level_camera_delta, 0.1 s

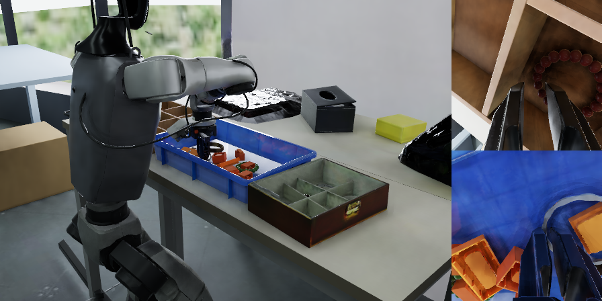R -55 437 1034, 1 100 -2, -44 2 90, 5. L -268 424 1379, 24 91 35, -37 41 -83, 16. Camera 454, 0 37 93, 100 0 0

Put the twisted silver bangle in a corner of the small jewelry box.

R501481498499501500495 L490494501501499502499
